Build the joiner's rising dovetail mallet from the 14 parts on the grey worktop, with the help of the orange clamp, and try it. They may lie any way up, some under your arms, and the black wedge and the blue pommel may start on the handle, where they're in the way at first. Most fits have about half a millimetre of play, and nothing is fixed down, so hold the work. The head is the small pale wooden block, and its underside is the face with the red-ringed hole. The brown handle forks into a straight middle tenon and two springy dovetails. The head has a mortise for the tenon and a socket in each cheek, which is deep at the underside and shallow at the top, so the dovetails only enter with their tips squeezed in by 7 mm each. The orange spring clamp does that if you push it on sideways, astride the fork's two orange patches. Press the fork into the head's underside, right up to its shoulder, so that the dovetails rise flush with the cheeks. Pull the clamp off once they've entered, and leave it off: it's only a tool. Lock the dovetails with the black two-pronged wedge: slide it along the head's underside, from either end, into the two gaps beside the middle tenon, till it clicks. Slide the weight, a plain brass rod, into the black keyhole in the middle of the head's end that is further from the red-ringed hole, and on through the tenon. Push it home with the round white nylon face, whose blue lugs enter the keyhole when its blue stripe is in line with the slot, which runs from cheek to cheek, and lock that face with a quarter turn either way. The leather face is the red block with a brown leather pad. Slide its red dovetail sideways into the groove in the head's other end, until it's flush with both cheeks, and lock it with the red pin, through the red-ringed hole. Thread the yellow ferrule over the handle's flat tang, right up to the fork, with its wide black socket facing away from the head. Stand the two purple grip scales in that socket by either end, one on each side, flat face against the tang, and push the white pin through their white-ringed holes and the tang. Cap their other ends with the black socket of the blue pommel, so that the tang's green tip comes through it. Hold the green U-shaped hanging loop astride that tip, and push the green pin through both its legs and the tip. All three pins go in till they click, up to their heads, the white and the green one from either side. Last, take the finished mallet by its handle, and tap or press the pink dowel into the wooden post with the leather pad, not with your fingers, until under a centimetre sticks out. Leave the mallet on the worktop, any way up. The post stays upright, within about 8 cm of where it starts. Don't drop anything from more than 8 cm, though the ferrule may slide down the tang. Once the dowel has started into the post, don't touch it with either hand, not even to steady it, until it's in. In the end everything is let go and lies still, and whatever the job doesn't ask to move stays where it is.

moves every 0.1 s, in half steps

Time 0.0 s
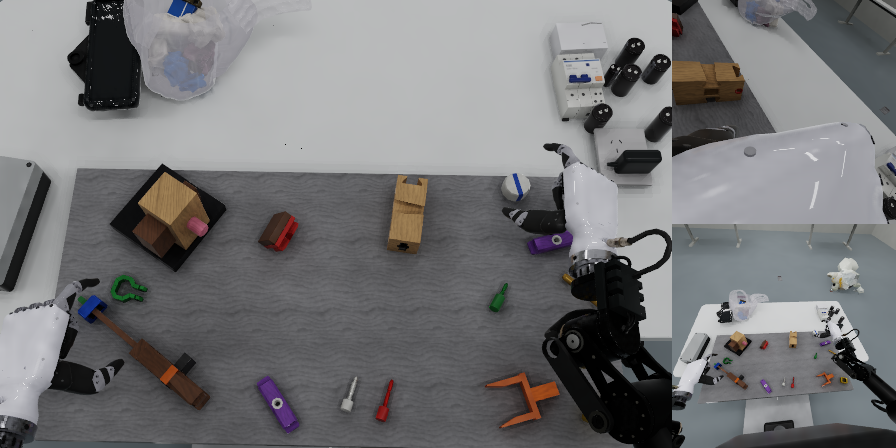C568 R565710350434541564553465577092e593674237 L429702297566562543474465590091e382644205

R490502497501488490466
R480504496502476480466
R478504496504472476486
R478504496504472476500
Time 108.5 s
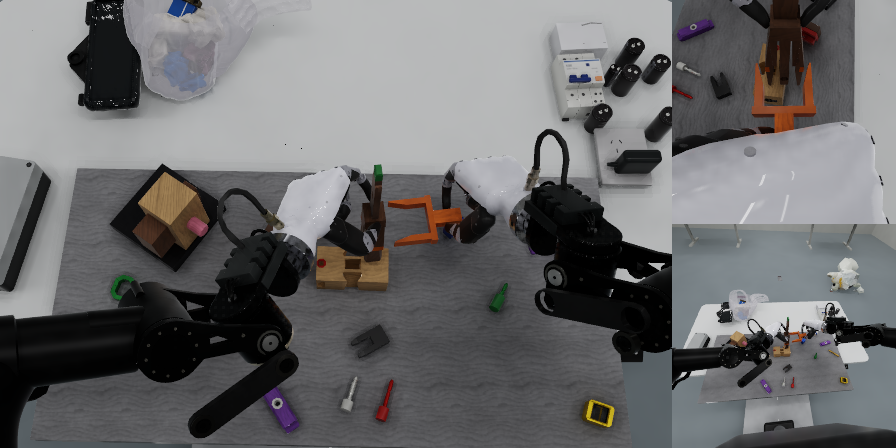C568 R535703333437577494490500600017e592621265 L510692330584553513488494599026e427636276

hold
L498504498
hold
hold
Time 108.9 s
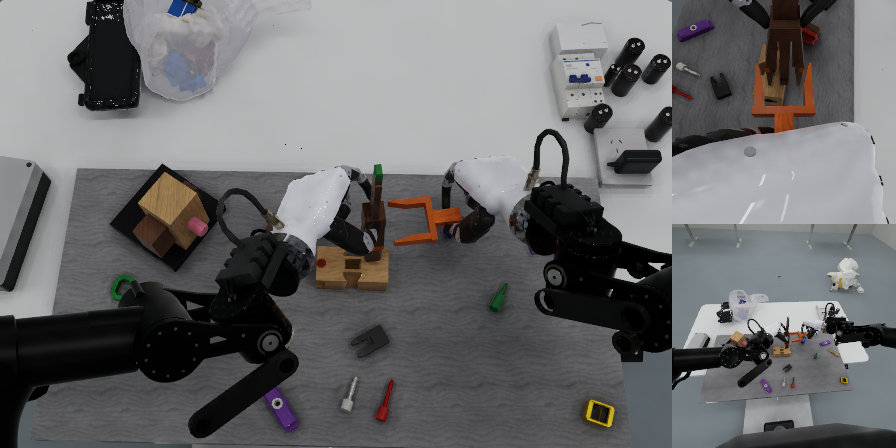C568 R535703333437577494490500600017e592621265 L510693330584553513488494599026e427636276

hold
hold
R486500499500500498490
R474500498500502496490
R466498497
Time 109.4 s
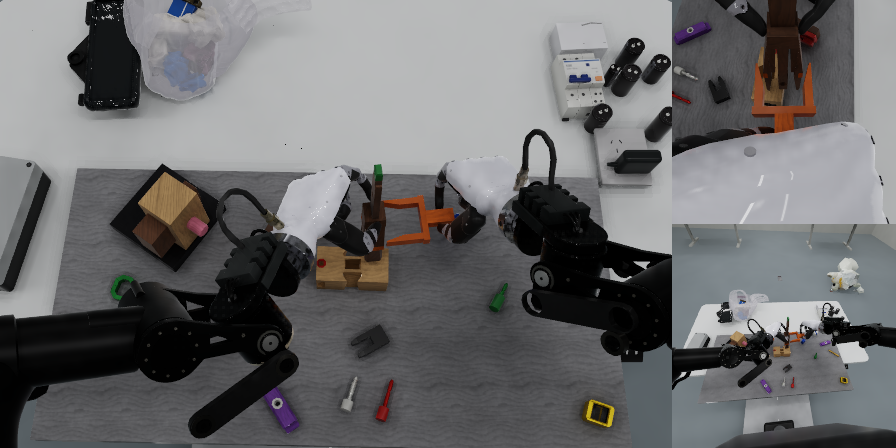C568 R532703333438578495492500600017e590621267 L510693330584553513488494599026e427636276

R467500495
R467500495
R467500495
R470500497
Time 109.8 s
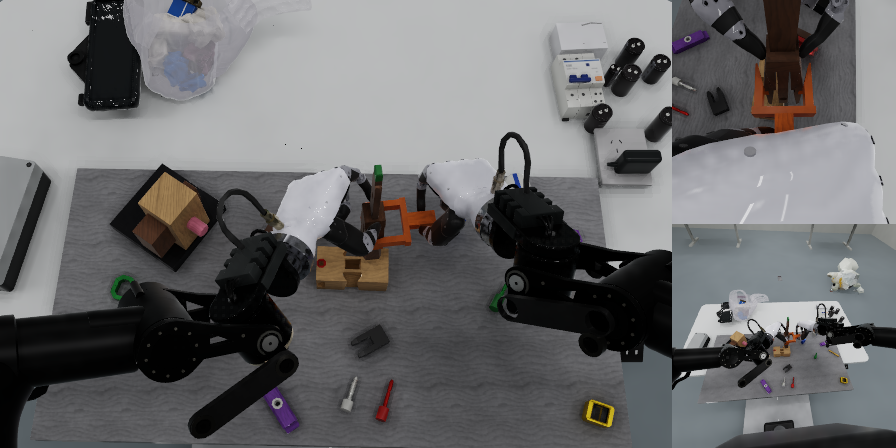C568 R526703332438578495492500600017e587622269 L510693330584553513488494599026e427636276

R468500497
R472504497499498506490
R478508498499498508490
R490514499499500508490
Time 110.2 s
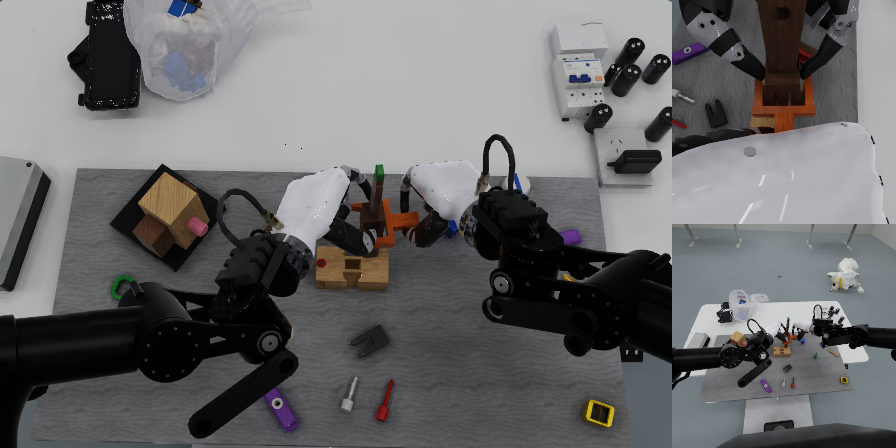C568 R521704332435576494491500600017e585623270 L510693330584553513488495599026e427636276

R494516497499500506490
R500512498e494500503
R500512498498498502490
R500514500
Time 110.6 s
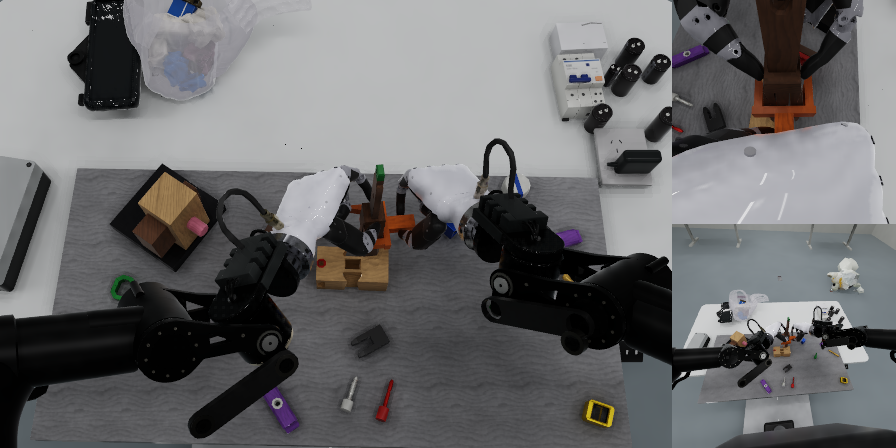C568 R520706332433574493491501600017e584624270 L510693330584553513488494599026e427636276

R502514498
R502516498
R502518498
R502518498
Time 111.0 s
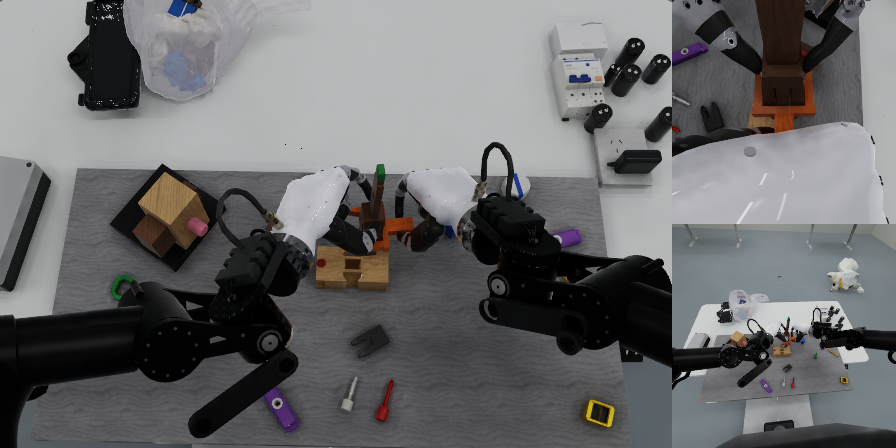C568 R520708332433574493491501600017e584626270 L510693330584553514487494599026e427636276

R504510498
R504504498
R504504498
R504504498
R504504498
R502504498
R502504500
hold
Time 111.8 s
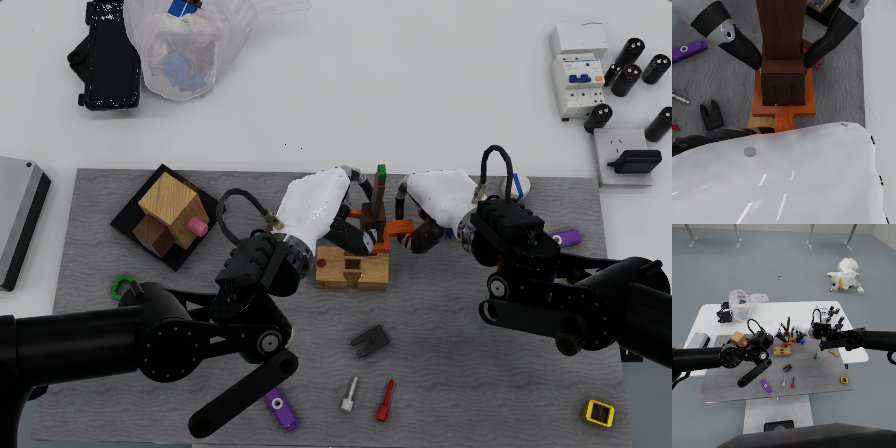C568 R521709332433574493491501600017e584626270 L510693330584553513488494599026e427636276

hold
hold
R495500492500504502490 L493500495500504500490
R489500485500508504490 L487500489500508500490
R484500481500510504490 L483502486500510500490
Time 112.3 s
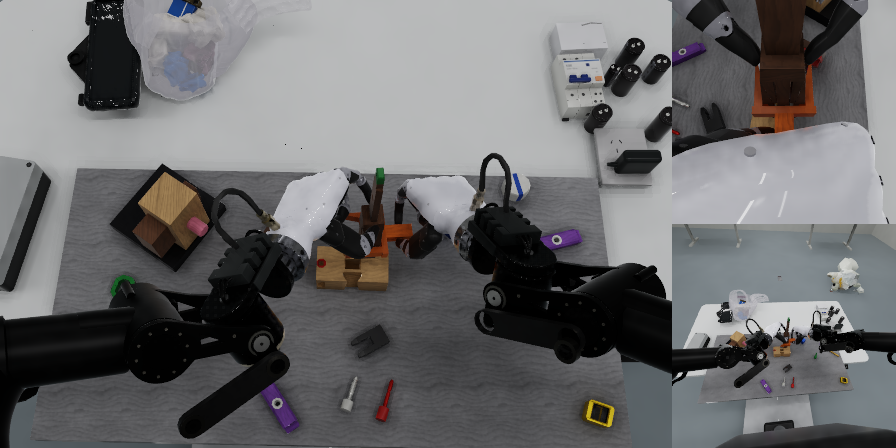C568 R520710330432573496494501600017e584627270 L510692329585552510492494599026e424635276

R482498482498510504490 L481504486500508500490
R482498482498510502490 L481504488500508500490
R485498485500508502490 L483504490498506500490
R487496487 L483504492498504500490
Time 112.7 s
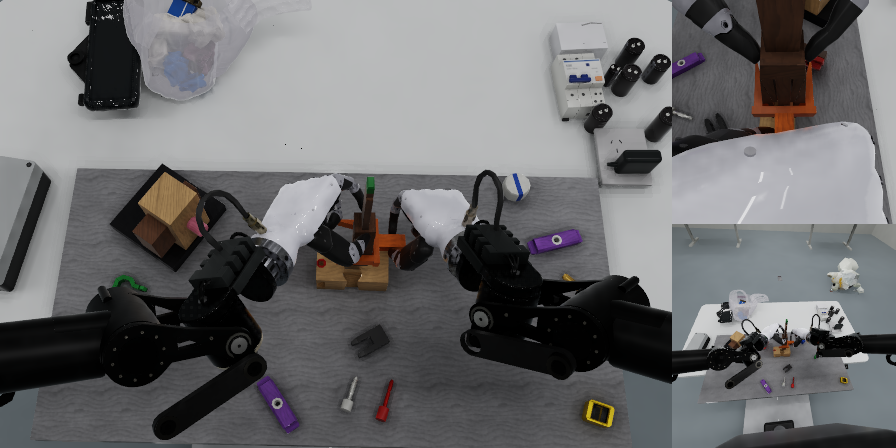C568 R517710327431573500501501600017e583627271 L507692326585552505498494600026e420635274

R491496493e484482505 L489504495
R491496495500504502490e480478506 L490506497500502500490
R489496495500504502490 L489506495500504500490
R487498491500504502490 L487506493
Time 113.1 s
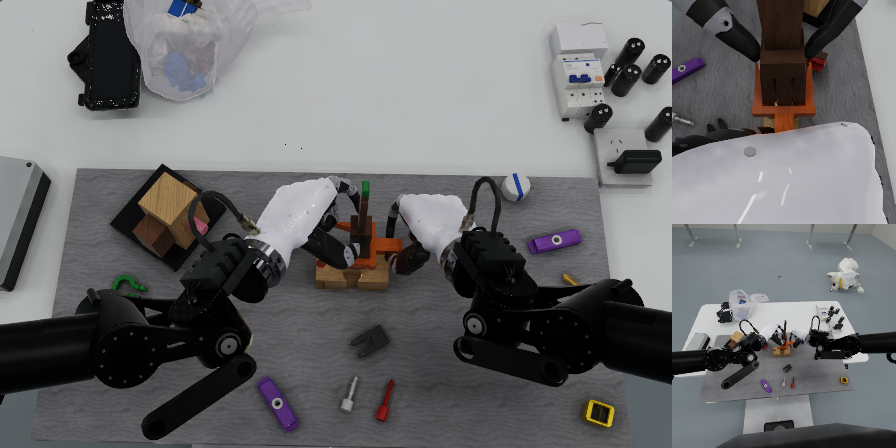C568 R517710326431572501503501600017e581624272 L506692325586551503500493600026e418635274

R487496491 L487506493498504500490
R491496493500502502490e484484505 L489506495
R494496497e486484503 L492506499
R494496501 L494506501
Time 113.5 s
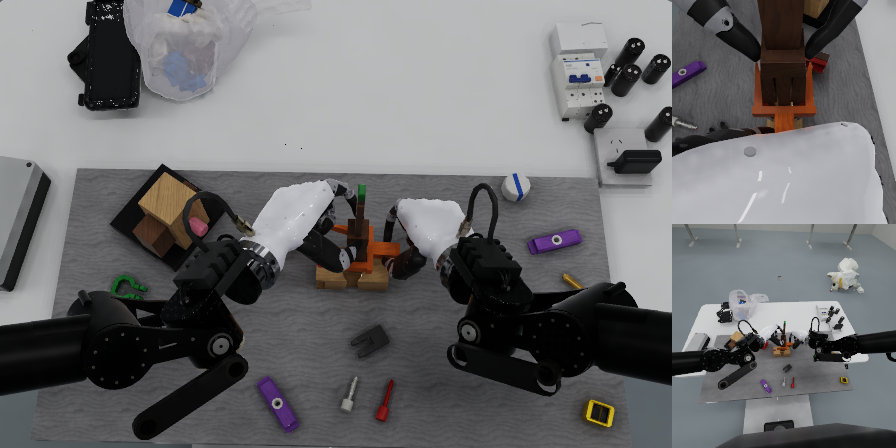C568 R516710324431572503505502600017e579623272 L505692324586551501502494600026e416635273

R494496501 L494506501
R494496501 L494504501
R494496501 L494504501
R496496500 L496504500
L496504500
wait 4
R500510500 L500510500
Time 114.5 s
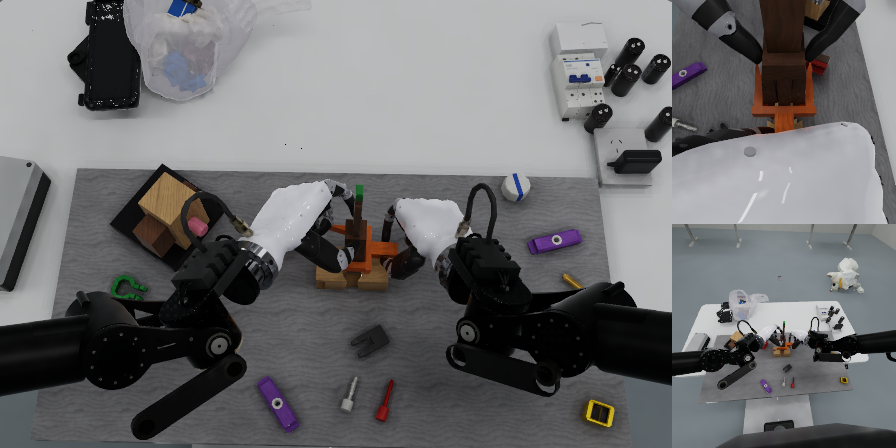C568 R515710324430571503505501600017e578623272 L504693324586551501502494600026e416635273

R500518498 L500518498
R500524496 L500518498
R500516498 L502510498
R502514500e484496505 L504508498
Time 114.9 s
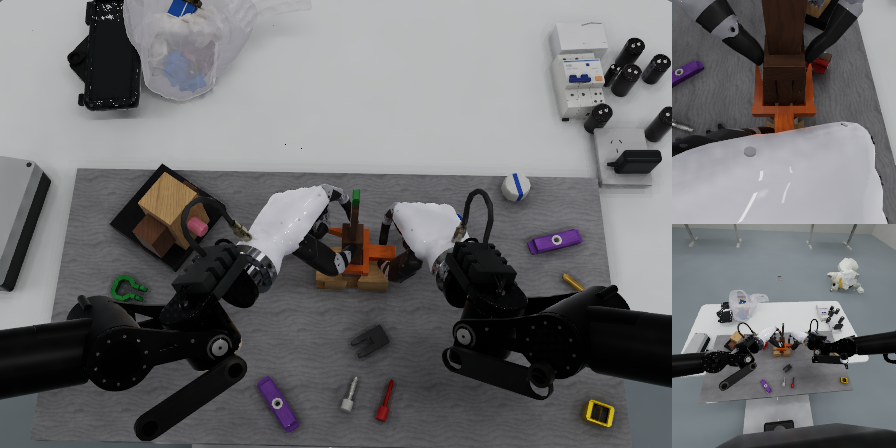C568 R514712324430571503505501600017e577625273 L504696324586552502501495600026e416637272

R504514500e484494505 L504508500e499520494
R504514500 L504508500e497522492
R504516498 L502514496
R504518496 L502516496
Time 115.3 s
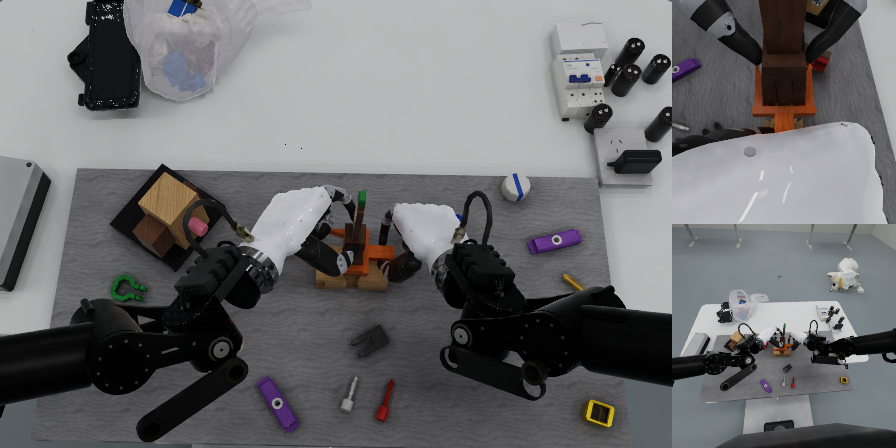C568 R514714324430571503505501600017e576624273 L505696324586551502502493600026e416639272

R504518496 L500518498
R502512498 L496518498
R502508498 L494516499
R502506498 L492516499
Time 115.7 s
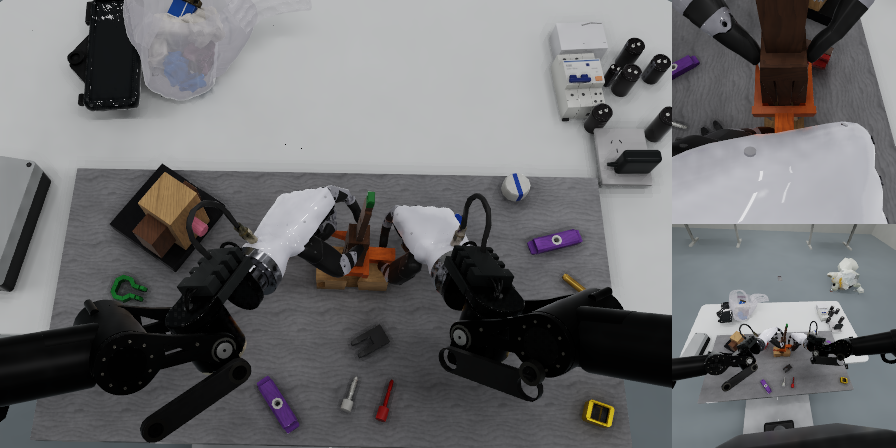C568 R515716324430571503505501600017e575625273 L506697324587550501503493600026e417640272

R502504498 L492516497
R502504498 L490516497
R502504498 L490516499
R502504498 L492516499
L490516499
L490516499
L490516499
L490516497
L490516499
L490516499
R500490500 L494508499498498502490
R500480500 L496498498
R500482500 L496496500498500500490
R498488504 L496492502
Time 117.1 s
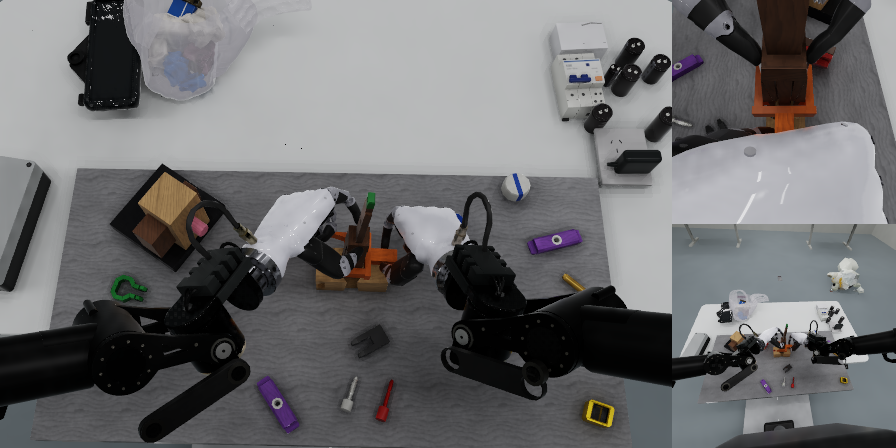C568 R515714324431572502505502600017e576624273 L505697324587550500503494600026e416640272

R498492504 L498488504
R499492506 L502486504502500500490
R499492506 L504488504e498508496
R499494506 L504490504e498510496
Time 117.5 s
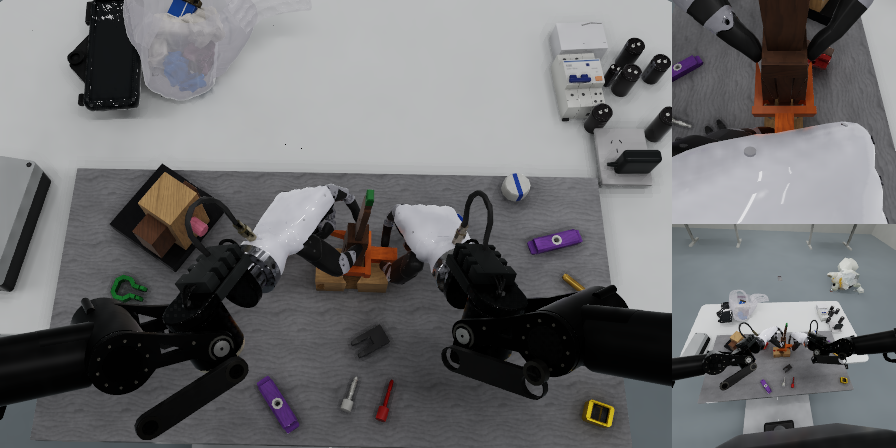C568 R515714324430572502505501600017e576624273 L505695324586551501503494600026e416640271

R498496502 L502496500
L502494500
L502494500
L502494502
L502496502
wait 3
R500500496497498492490 L496502496497498492490
R499502490495496486490 L489506493495496484490
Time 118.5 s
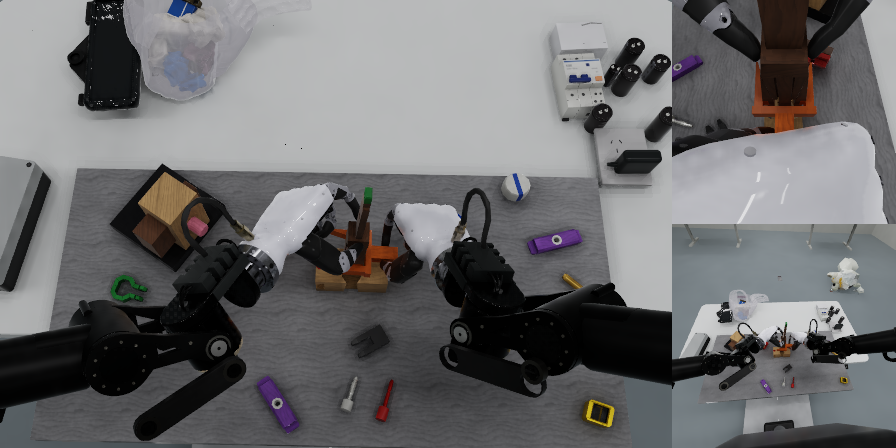C568 R515713324433574502505502600017e575623273 L505695324588547501502494600026e415641270

R495502492497496488490 L485510493495496488490
R496506496499498494490 L490514497
R498510498e480492504 L496514498
R500512498e480492504 L498516498
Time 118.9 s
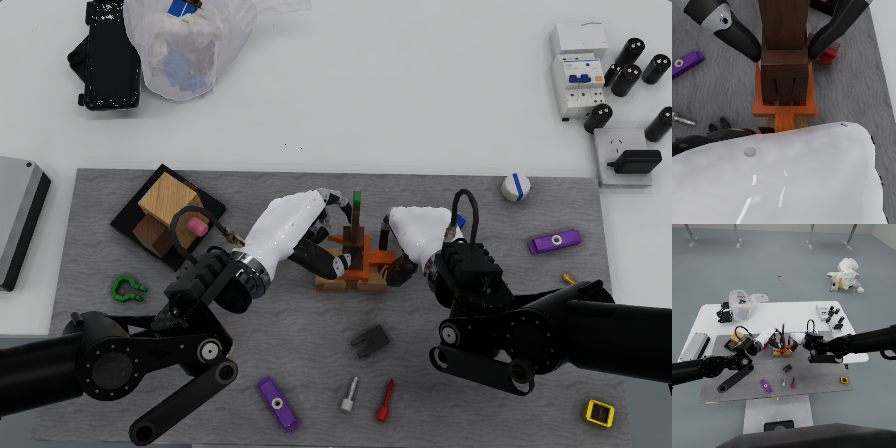C568 R515714323435576500504503600017e572621274 L504696324590543501501495600026e413644269

R502510500 L498514500e499522490
R502512500 L498518500e499524488
R500514498 L496522498
R500510498 L496516498
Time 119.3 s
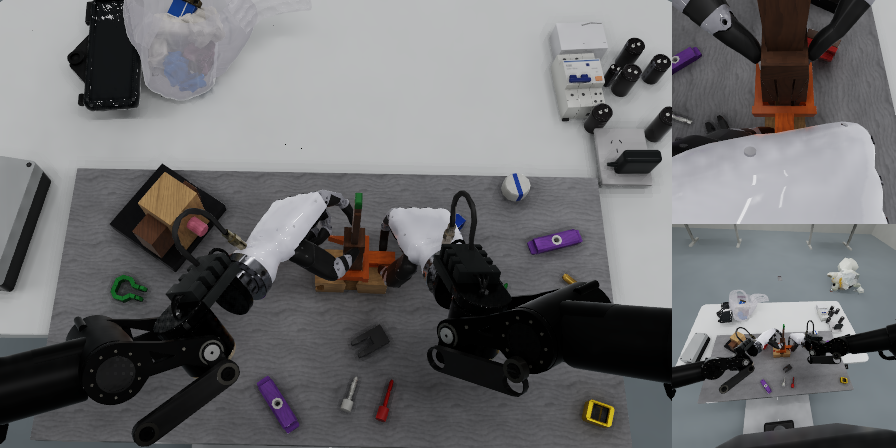C568 R515716323435576500504503600017e570622274 L504698324590543502501495600026e413647267

R500506498 L496510498
L496508498
L496508498
L498508498
L498508498
L496506500
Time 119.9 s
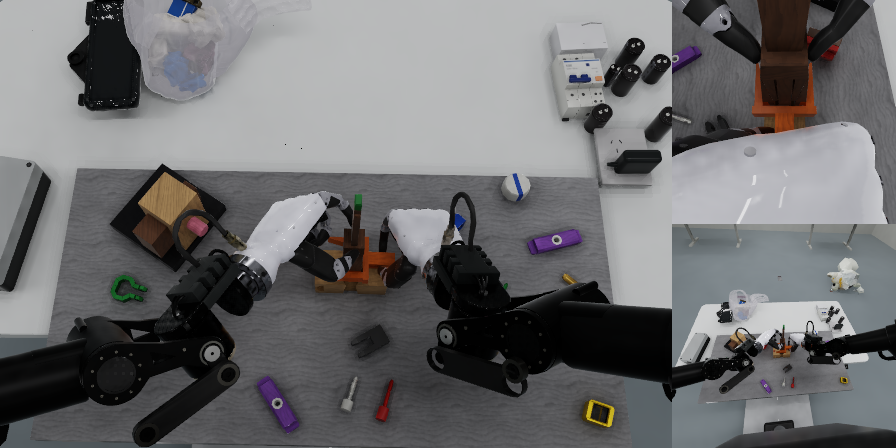C568 R515717323435576500504503600017e570622274 L504698323590543501501495600026e413647267

L496504500
L498504500
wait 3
R514500499
R530500499
R540502498
R542502500
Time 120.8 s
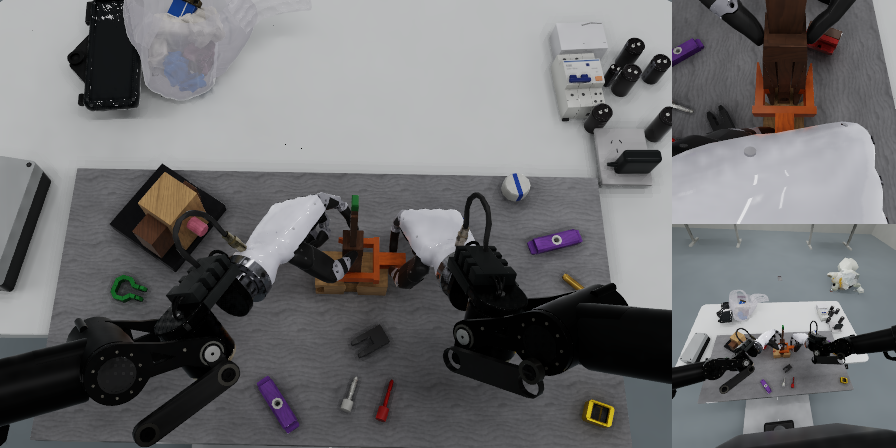C568 R518716323435576500503502600017e573621274 L504699323590544501501496600026e413647267

R528502499
R526502500
R526500500 L502496500
R526500502 L502496500
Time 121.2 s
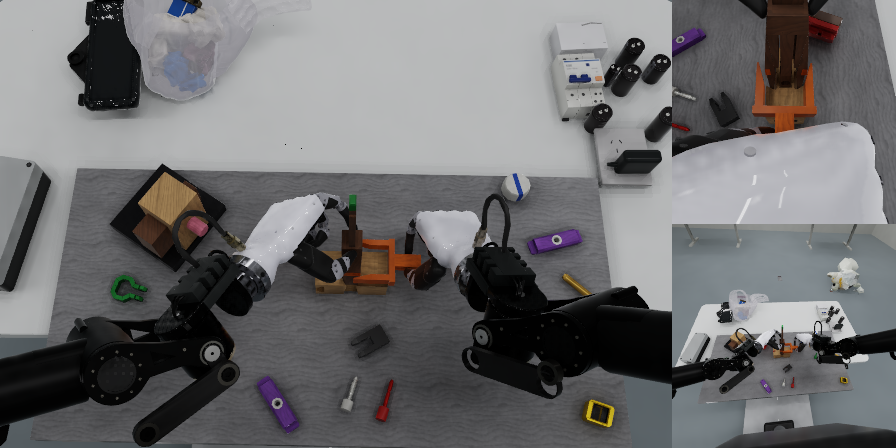C568 R524717323435576500503503600017e577621273 L503699324590544502500496600026e413647267

R516500502 L502496500
R514500501 L502496500
R516500501 L502496500
R520498502
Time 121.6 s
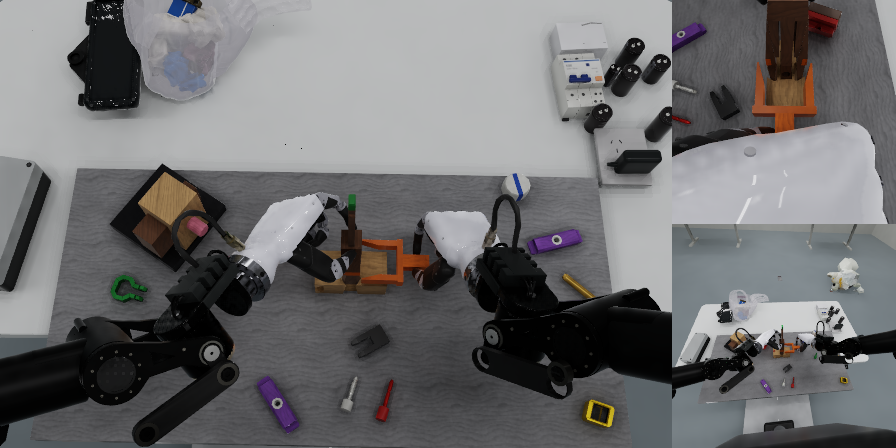C568 R527717322435576500503503600017e578620272 L503699324590544502500496600026e413647267

R518498502
R518500502
R512498503
R506500501
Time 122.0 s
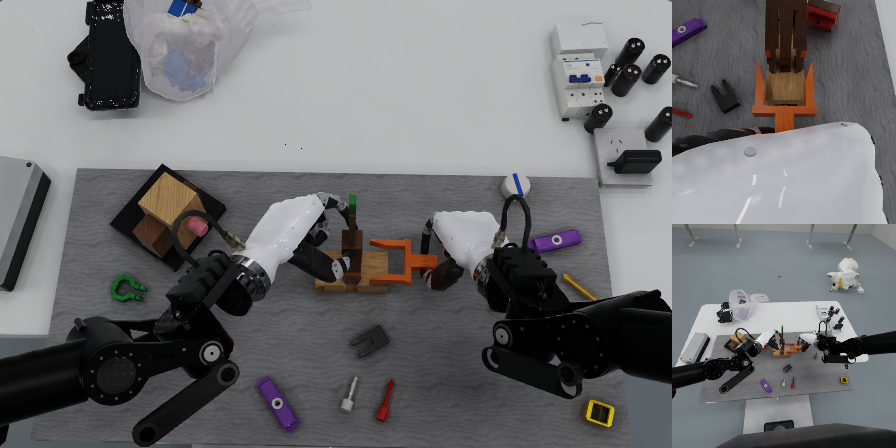C568 R529717322435576500503503600017e580620271 L504699324590544502500496600026e413647267

hold
R502498502
R502498504
R502498504
R502498504
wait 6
L500512498
L502522498
L502530496500498502490
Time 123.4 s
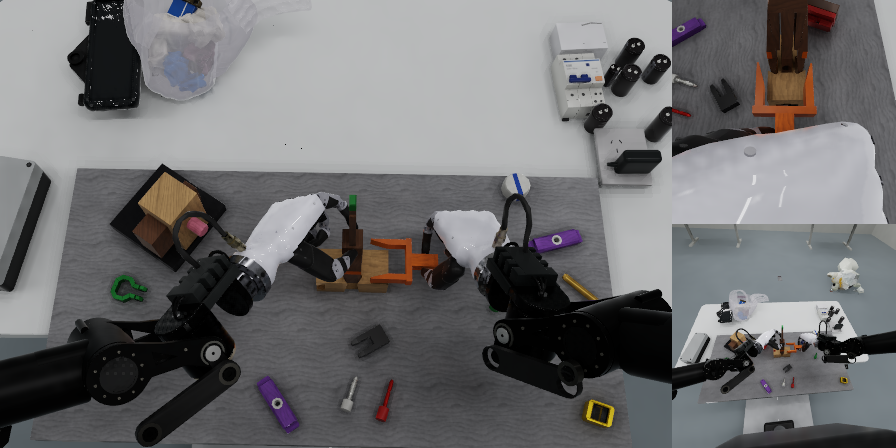C568 R529717323436576500503503600017e580620271 L504700324590543502500494600026e414648267

L501534494
L499536494500498502490e507532485
L499536494e506534483
L499532492
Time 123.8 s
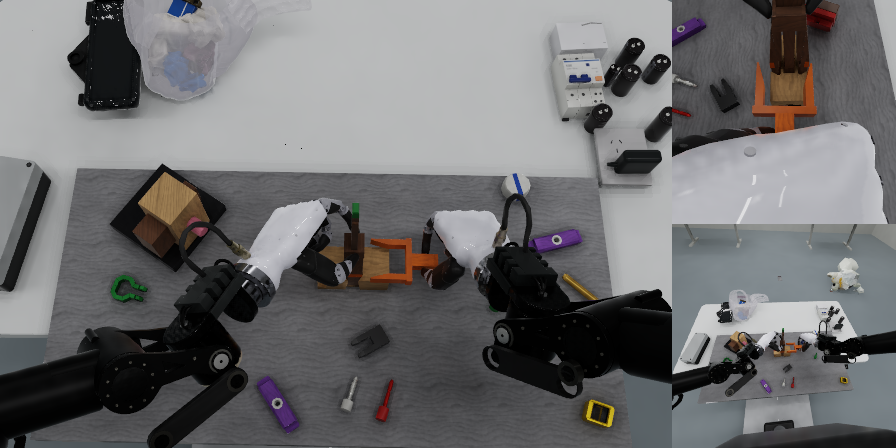C568 R529717323436576500503503600017e580620271 L504705324590543504500492600026e415653265

L495526490496500504490
L495522490
L493522493e499518488
L493524493496498502490e499520486
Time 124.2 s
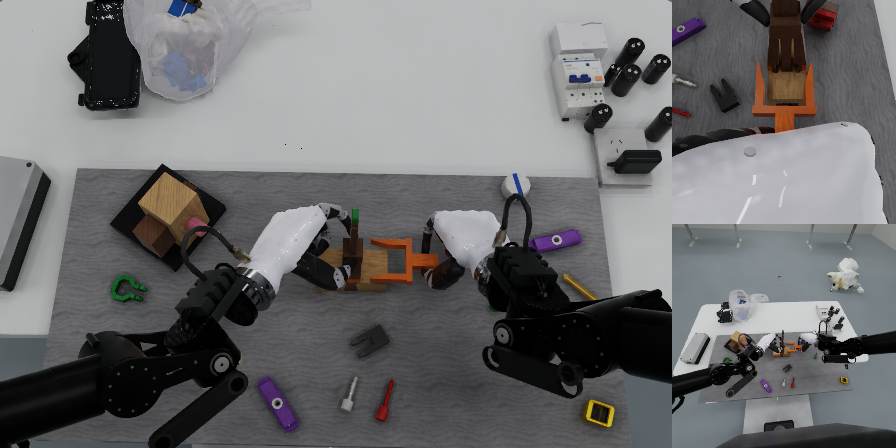C568 R529717323436576500503503600017e580620271 L504707323589545503500492600026e415654264

L495524492494498503490
L495520492494500503490
L493524493494500505490
L493526491494498505490
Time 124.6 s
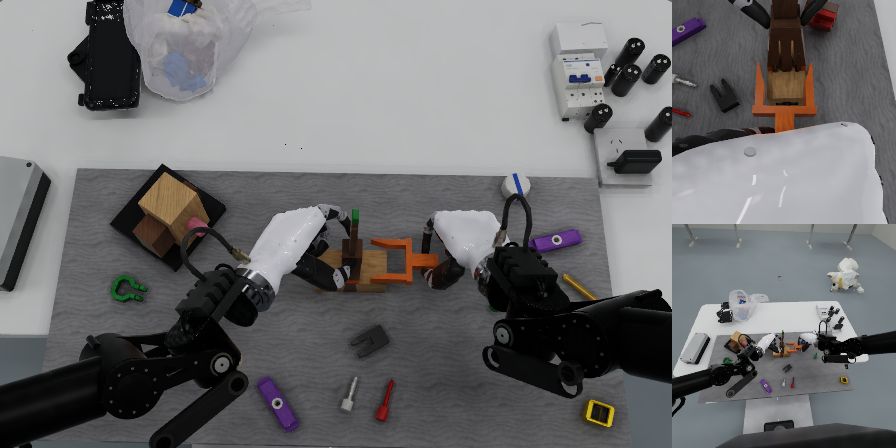C568 R529717323436576500503503600017e580620271 L504707323590544504500493600026e415655263

L493526491494498505490e501514490
L493526491494500505490e499514490
L491526491494500505490
L491526491494498505490
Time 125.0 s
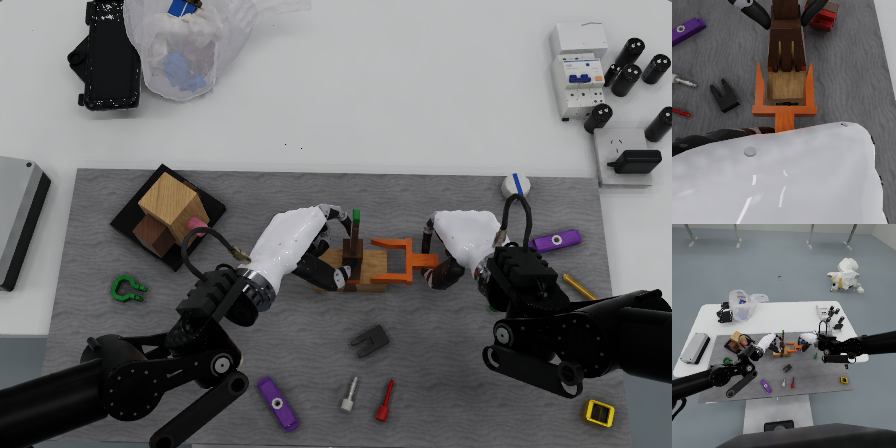C568 R529717323436576500503503600017e580620271 L504707323590544504500492600026e415657262

L491526491494498505490
L491526491494498505490
L491526491494500505490
L491526491494500505490
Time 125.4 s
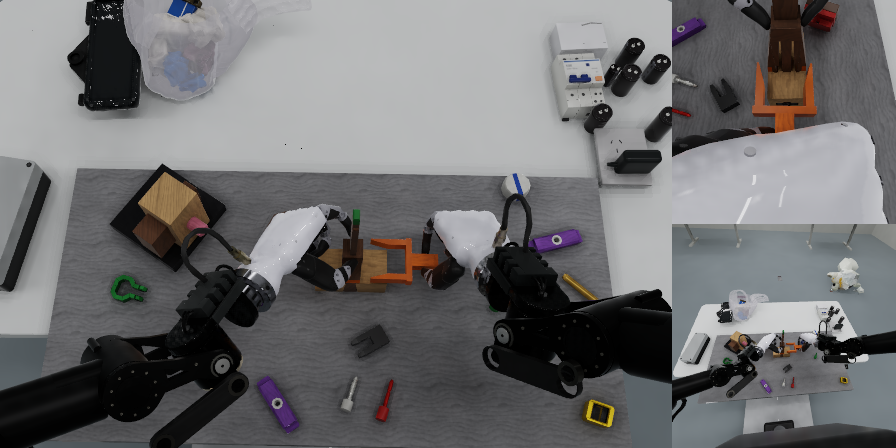C568 R529717323436576500503503600017e580620271 L504707323590544504500492600026e415657262

L491526491494498505490
L491526491492498505490
L491526491492498505490
L491526491495500507490
L491526491495500507490
L494512497496496500490
L498500502498494496490
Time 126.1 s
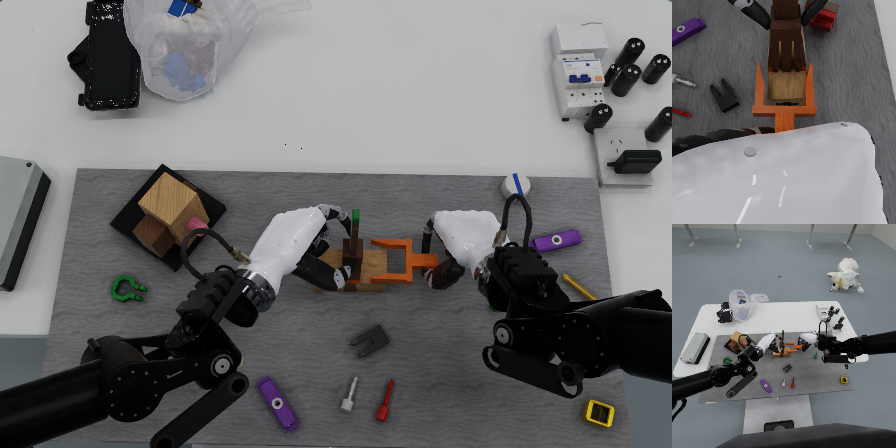C568 R529717323436576500503503600017e580620271 L504707324590543504499492600026e415657262

L496508500498494498490
L496516496496498502490
L495516494
L495518494e501516488
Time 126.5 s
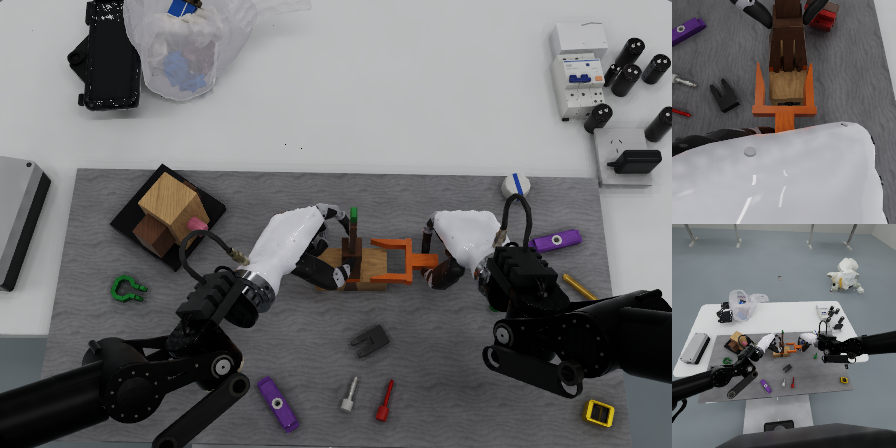C568 R529717323436576500503503600017e580620271 L504707324590543505498492600026e415658262

L493522493e501518486
L491528491494498503490
L491530491494498505490
L489534491493498507490
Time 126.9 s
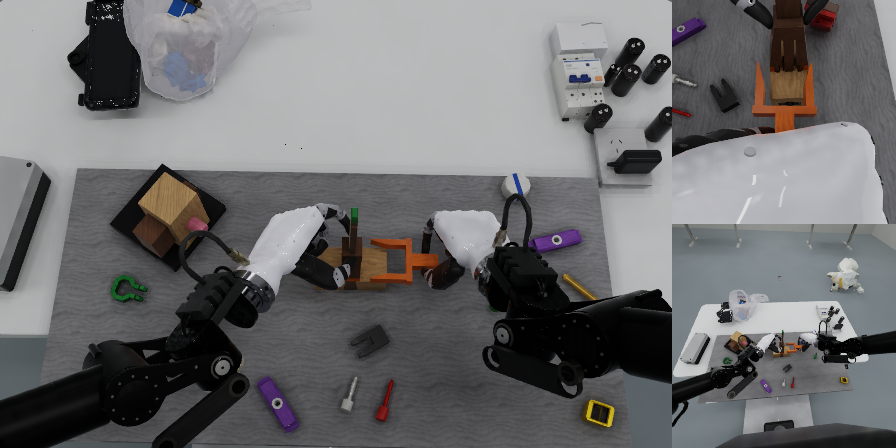C568 R529717323436576500503503600017e580620271 L504707324590542506497492600026e415659260

L489536489493498507490
L487536489493498507490
L487536489493498507490
L487536489493498507490
L487536489493498507490
L487536489493498507490
L487536489493498507490
L487536489491498507490
L487536489491500507490
L487536489493500507490
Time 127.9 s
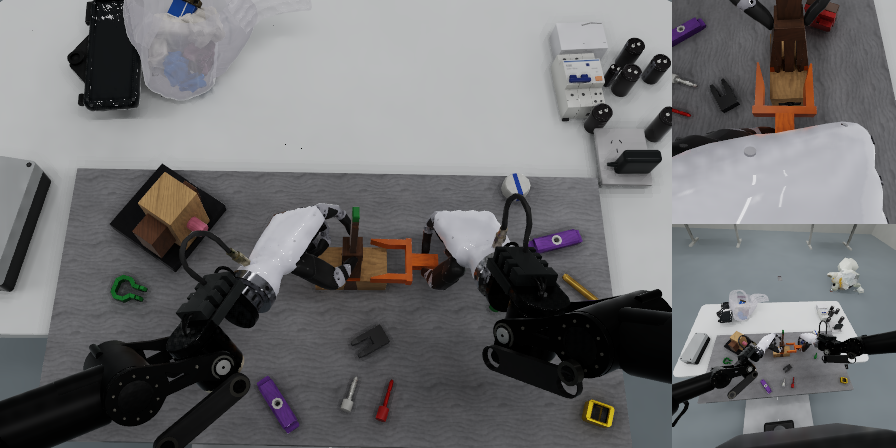C568 R529717323436576500503503600017e580620271 L504707324591542506497492600026e416659260

L487536489493498507490
L487536487493498507490
L487536487493498509490
L487536489491498509490
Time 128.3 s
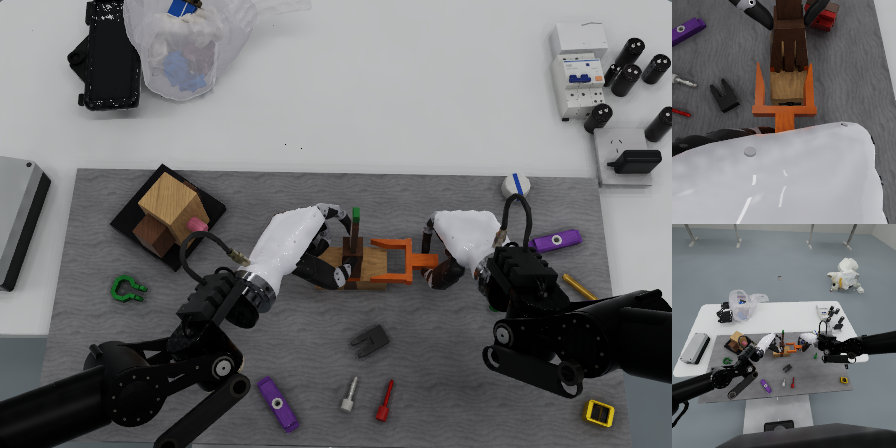C568 R529717323436576500503503600017e580620271 L504707324591542506497491600026e416659260

L487536489491498507490
L500500500500500500490
hold
L502494500
L502496500
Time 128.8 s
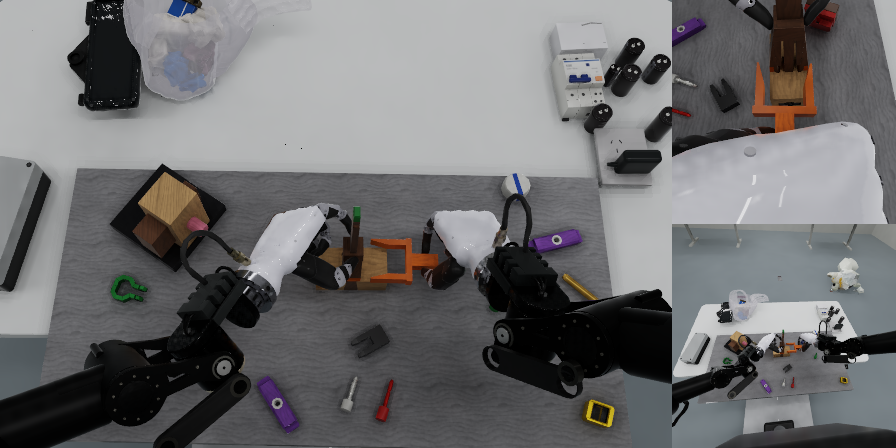C568 R529717323436576500503503600017e580620271 L504707324591542506497492600026e416659261

hold
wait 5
L498504500
L496504500500502498490
L494510499
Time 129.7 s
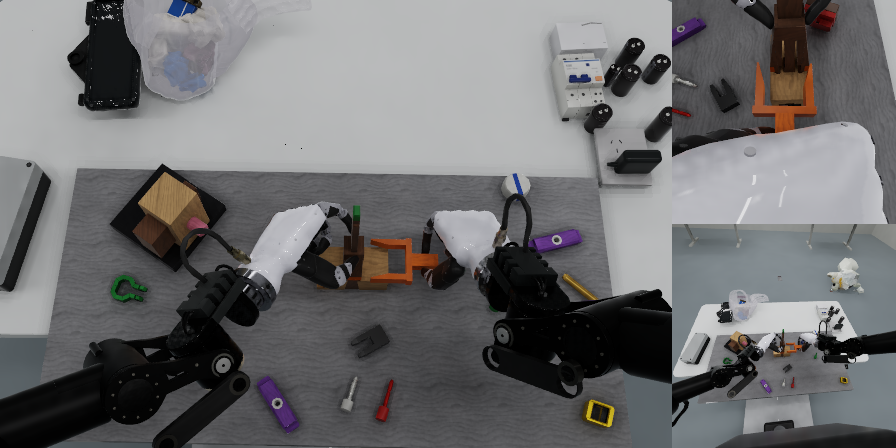C568 R529717323436576500503503600017e580620271 L504707324591542505498492600026e416659261

L492516497498500500490
L492520497
L493520495496498502490
L491524495494498505490
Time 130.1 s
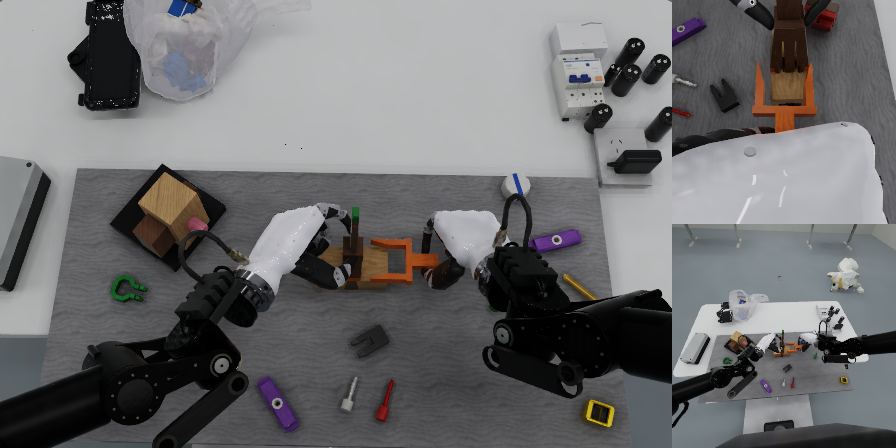C568 R529717323436576500503503600017e580620271 L504707324591541505498491600026e416660260

L489526495494498505490e501514488
L487530493494498505490e501516486
L487536491492498505490
L487534491493498507490
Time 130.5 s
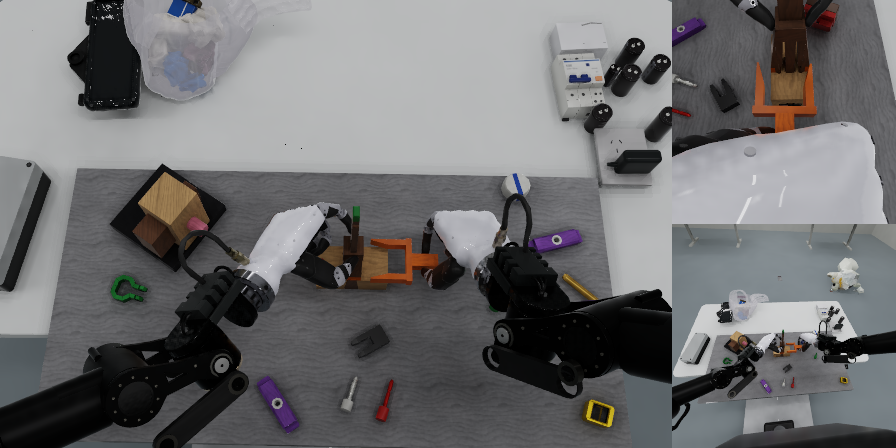C568 R529717323436576500503503600017e580620271 L504707324591540505498491600026e416661259

L487534491493498507490
L487534491493498507490
L485534491493498507490
L485534491493498507490
L485534491493498507490
L485534491493498507490
L485534491493498507490
L487534491493498507490
L487534491493498507490
L485534491493498507490
L485534491493498507490
L485534491493498507490
L485534491493498507490
R529504487500498500490 L489524493494498505514
R556506477500494500490 L494512497496500502512
R572508473500494500490 L498504500500500500508
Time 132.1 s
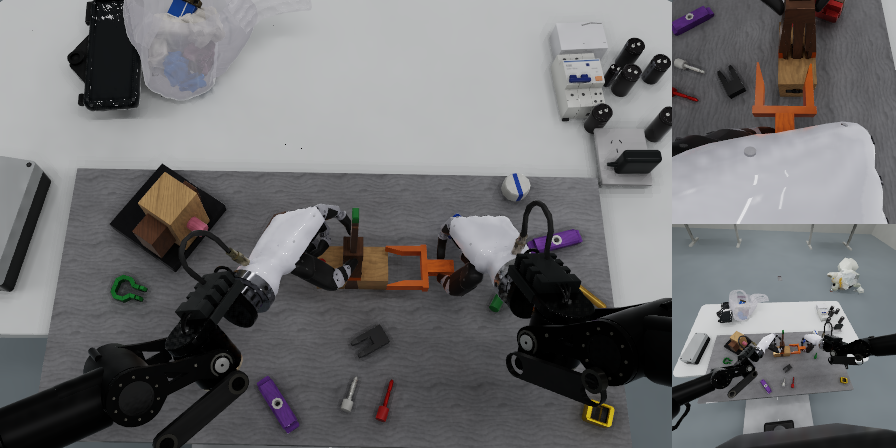C568 R536717320435576498500503600017e585619269 L504708324591541505498492600029e416661259

R570508471
R570510471500496500490
R569510469500494500490e557506463
R548508479e543508470
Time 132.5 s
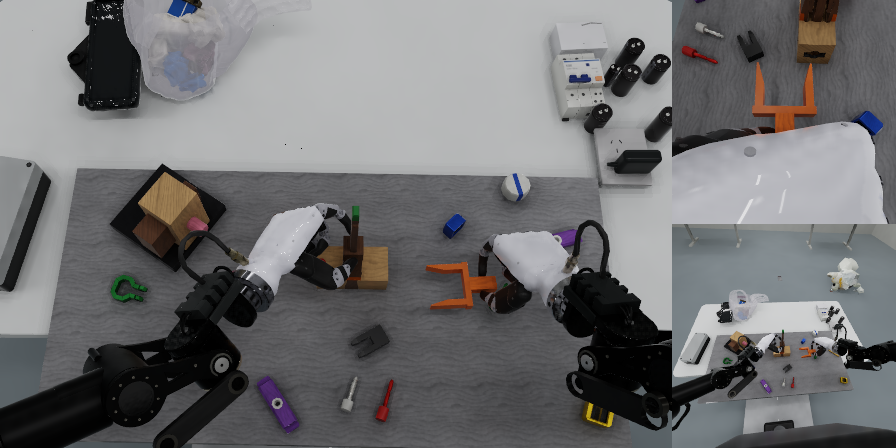C568 R550719315436577496497502600017e595619263 L504708324591541505498492600029e415661259

R546506480500498500490 L490484499
R552504475502494500490 L480468498
R569510469500496498490 L472462501
R546508480 L480474502
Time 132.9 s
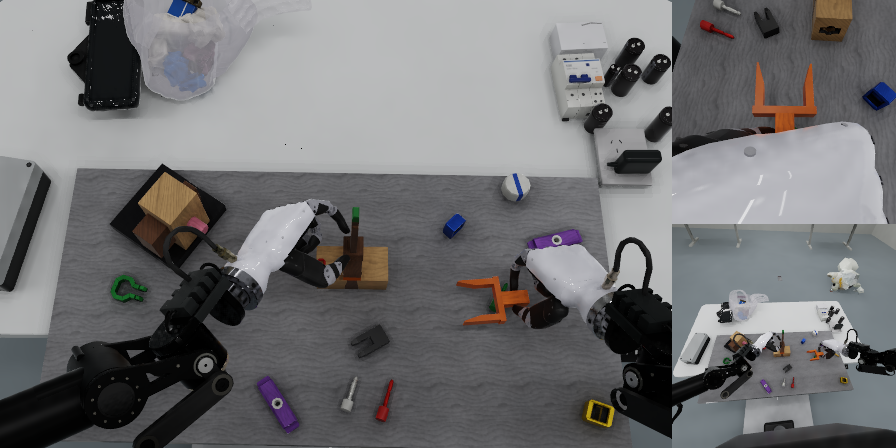C568 R559720311436577495493501600017e601618258 L501703324592540505498492600029e412659258

R548508479500498500490e531506469 L468478501502500504500
R558508473502494500490e536508460 L454474498505500508500
R572510471 L442470501509498509500e454478480
R546508482500498498490 L460480502507500505500e470486485
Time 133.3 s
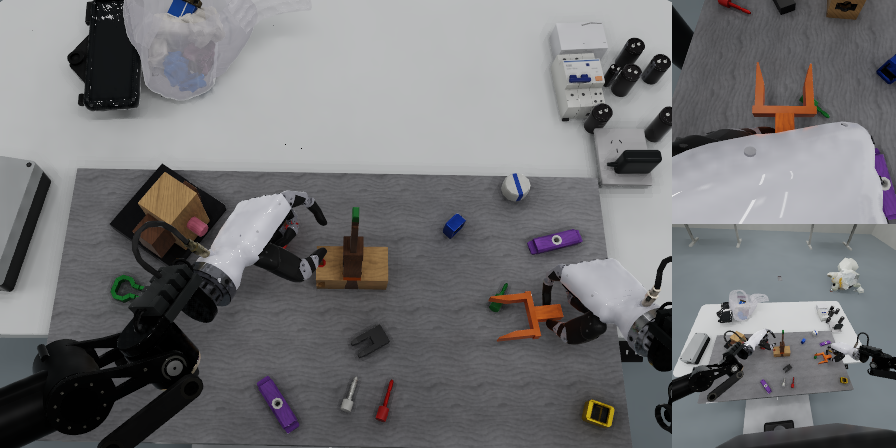C568 R571721306437577494491500600017e608619250 L493697324590543507498487599029e404654256

R545510482 L449498495507500509500
R548510477502496498490 L435498492511500515500
R562514472502496498490 L421496493514498517500
R540510480 L443498495511500513500
